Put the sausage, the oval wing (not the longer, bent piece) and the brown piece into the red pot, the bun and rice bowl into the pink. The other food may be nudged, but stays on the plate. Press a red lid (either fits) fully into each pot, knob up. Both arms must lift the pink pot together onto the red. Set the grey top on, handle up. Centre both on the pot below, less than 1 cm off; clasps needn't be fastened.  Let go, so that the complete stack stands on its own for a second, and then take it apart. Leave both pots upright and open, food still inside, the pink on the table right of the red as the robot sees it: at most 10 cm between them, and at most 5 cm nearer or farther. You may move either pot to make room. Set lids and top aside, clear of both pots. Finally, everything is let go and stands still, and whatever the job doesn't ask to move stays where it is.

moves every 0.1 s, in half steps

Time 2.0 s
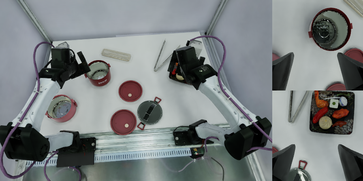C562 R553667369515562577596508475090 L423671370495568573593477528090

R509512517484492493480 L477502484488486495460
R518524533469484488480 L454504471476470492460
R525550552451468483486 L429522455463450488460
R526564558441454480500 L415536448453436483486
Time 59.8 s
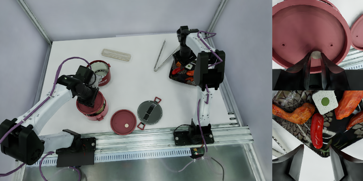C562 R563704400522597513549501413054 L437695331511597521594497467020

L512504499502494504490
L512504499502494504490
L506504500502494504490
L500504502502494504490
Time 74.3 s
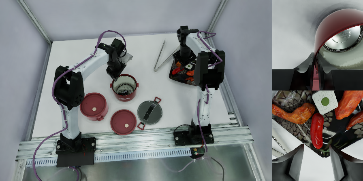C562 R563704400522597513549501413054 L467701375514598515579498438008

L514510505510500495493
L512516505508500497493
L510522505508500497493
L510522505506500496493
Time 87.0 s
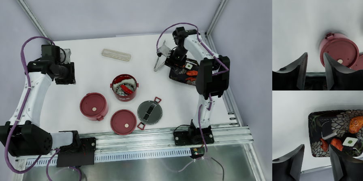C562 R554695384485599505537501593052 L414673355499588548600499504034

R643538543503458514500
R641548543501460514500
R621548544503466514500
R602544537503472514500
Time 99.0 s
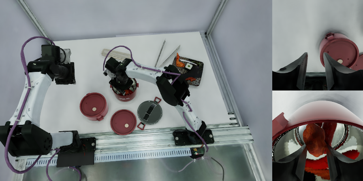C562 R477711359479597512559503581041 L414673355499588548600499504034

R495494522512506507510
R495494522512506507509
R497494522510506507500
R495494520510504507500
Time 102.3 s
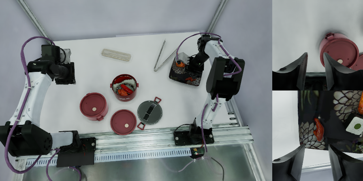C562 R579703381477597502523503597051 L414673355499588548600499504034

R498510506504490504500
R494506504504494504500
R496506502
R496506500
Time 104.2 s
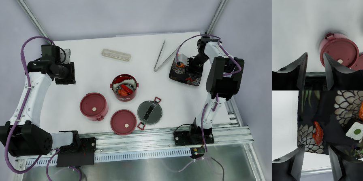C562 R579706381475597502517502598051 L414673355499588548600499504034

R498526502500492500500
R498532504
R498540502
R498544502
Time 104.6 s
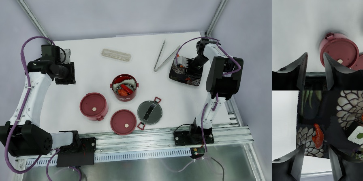C562 R579710381475597502515502599051 L414673355499588548600499504034

R498544502
R500538506
R500532506
R500528506
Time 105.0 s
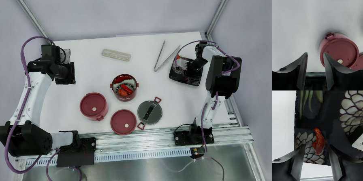C562 R579715381475597502515502599051 L414673355499588548600499504034

R498526504
R498528502
R498528502
R498522502
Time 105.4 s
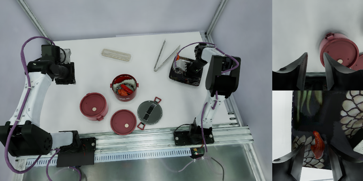C562 R579717381475597502514501599051 L414673355499588548600499504034

R498516500
R498514496496500500460
R498514496496500500460
R496512496496500500468
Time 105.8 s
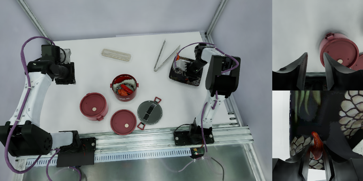C562 R579718382475597503514500599027 L414673355499588548600499504034

R498512496496500500479
R498512496496500500479
R498512496496500500479
R498492496
R498474496
R498454496
R498436500
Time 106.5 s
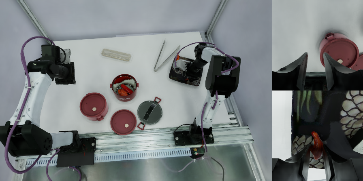C562 R579716381475597502514502599027 L414673355499588548600499504034

R498440502
R498452502
R484436495
R470412494502498498490
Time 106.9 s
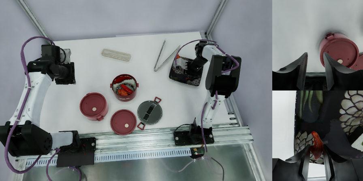C562 R578713381475597499514504599027 L414673355499588548600499504034

R425396489504502496490
R383392480505508492490
R354404468503516490490
R348416464501526490490
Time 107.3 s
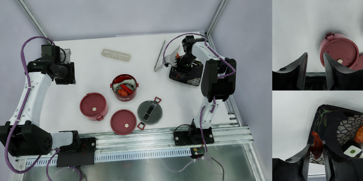C562 R558702379476597500510503599027 L414673355499588548600499504034

R358426465501536490490
R366428469505542490490
R366428471507546492490
R361428473510548495490
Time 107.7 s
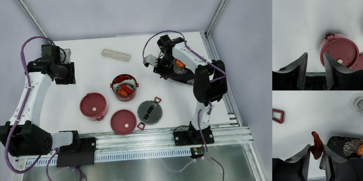C562 R533695373479598501519503598027 L414673355499588548600499504034

R359432475510550497490
R357440477508552499490
R357454477506554500490
R357468477504556502490
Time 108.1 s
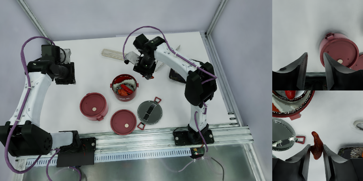C562 R507687368477597509534500594027 L414673355499588548600499504034

R359476475502558504490
R357474477503558508490
R373484484503552508490
R391492487504544506490
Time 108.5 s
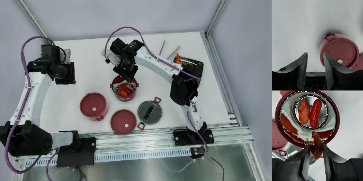C562 R483686362474596512551503586027 L414673355499588548600499504034

R440496496504534502490
R478494507504526498490
R503488510506518498490
R505482514508514499490
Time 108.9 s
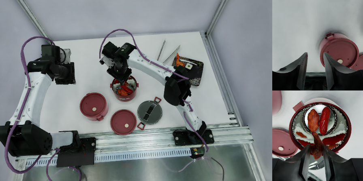C562 R477687360475596512557504582027 L414673355499588548600499504034

R503482516508510501490
R503482516508510501490
R505484518508510501490
R503482516508508501490
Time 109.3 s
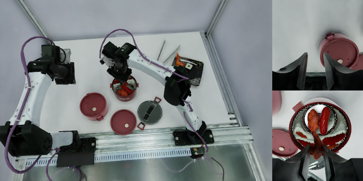C562 R477687360475596513558504581027 L414673355499588548600499504034

R503482516508508499490
R503482516508508499490
R503482516508508501490
R503486518508508501490
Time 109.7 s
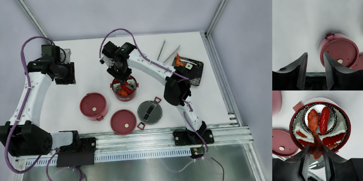C562 R477687360475596513558504581027 L414673355499588548600499504034

R503488516508508499490
R503488516508508499490
R503488516508508499490
R505488518508508499490
R503488518508508499490
R503488516508508499490
R503488516508508499490
R503488518508508501490
R505488518508508501490
R503488518508508501490
R503488516508508501490
R503488516508508501490
R503488516508508501490
R503510518508508501490
R505534520508506501490
R503562520508506501490
R499568520510506503490
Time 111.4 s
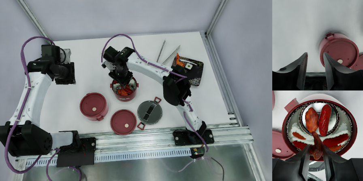C562 R479696359480597510559504581027 L414673355499588548600499504034

R490560527514506507490
R484552531515504511490
R482534531515504513490
R482522529515504511490
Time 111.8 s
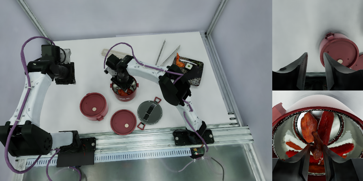C562 R479708359480597511559503581027 L414673355499588548600499504034

R484514527513504511490
R486512525513504509490
R491506521512504507490
R493498522510504505490
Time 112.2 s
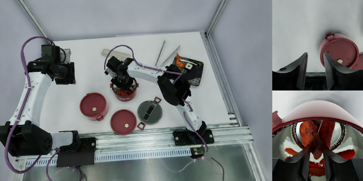C562 R478711360477597513559503581027 L414673355499588548600499504034

R493492522510504505514
R495492520508504503510
R497492518508504503509
R497492518508504503500
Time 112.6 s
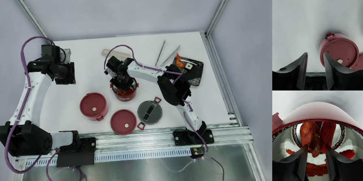C562 R478711360477596513559503581037 L414673355499588548600499504034

R497492518508504503500
R497492518508504503500
R497464518508504503500
R497436518508504503500
R497402518508504503500
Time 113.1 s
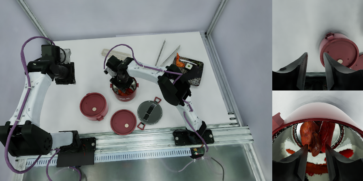C562 R477708361476596514559503581037 L414673355499588548600499504034

R499376514508504503500
R505374508504504500500
R516382501
R522418497500504494500
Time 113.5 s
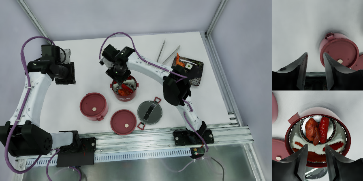C562 R474691363472594518559502581037 L414673355499588548600499504034

R524456494499504492500
R559474492497510492500
R584462497500514496500
R628442500506524502500
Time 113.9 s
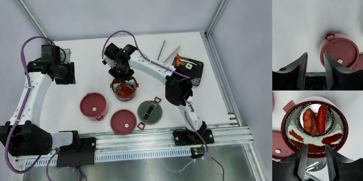C562 R482691361478597514562502579037 L414673355499588548600499504034

R654412506513530513500
R662398512523536520500 L525500484498510500510
R657402516527538522500 L552502467496520500510
R655426516527542520500 L590516442492538501507
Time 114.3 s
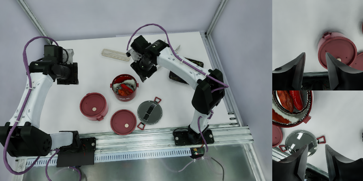C562 R509678361476594524575502566037 L419673354502588548600499498043

R655448514523544516500 L611532419486550501500
R660460512521550511500 L618550407482558503500
R660462512521552511500 L614560407480560505500
R642476511521550509500 L612568409482562507500
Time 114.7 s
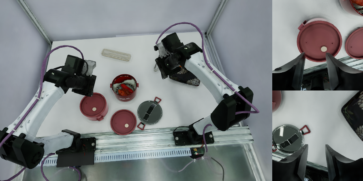C562 R536674362480591537590502544037 L439680341515591539594499466043

R624490510520546505500 L612568413483564509500
R571496511514528503500 L611568419487564509500
R529496512510514503500 L613566427490564507500
R505490514510504503500 L615574431490562507500
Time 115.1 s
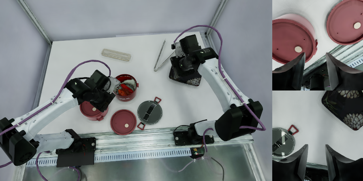C562 R549674362485589543596502529037 L455689328522594525577499436043

R499492512508502503500 L615578433489560509500
R499492510508502501500 L617578433493556508500
R499492508508502501500 L619578434495552508500
R499492508508502501500 L602572442496544504500
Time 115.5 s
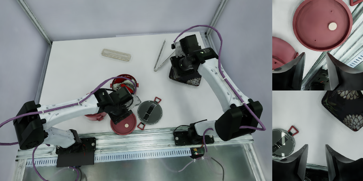C562 R549674363485589544596502529037 L474702314521597511549500413043

R501492508506502500500 L587564454498534502500
R501490508508502501500 L558536478500518498500
R501490508508502501500 L539514492500508494500
R501490508508502501500 L524498502500504494500
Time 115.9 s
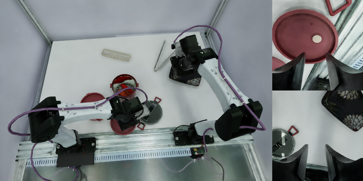C562 R548674363485589544596502529037 L482709310520598508539500408043

R501490508506502500500 L516494503
R501490508506502500500 L512496501
R502490506506502500500 L510496501
R502490506506502500500 L510496501
R502490506506502500500 L508496501
R502490506506502500500 L508496501
R502490506506502500500 L508496501
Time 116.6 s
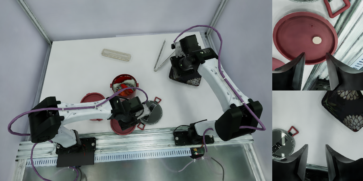C562 R548674363485588544596502529037 L482709310521597508539500408043

R502490506506502500500 L508496501
R502492504 L508496501
R502494502 L508498501
R500498502 L504500498
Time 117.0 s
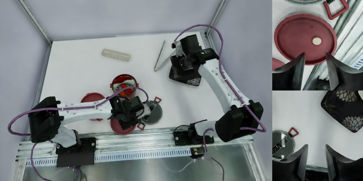C562 R548673363485587546596501529037 L483708310522597509539499408043

hold
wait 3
L502506498
L504508500
L508512501
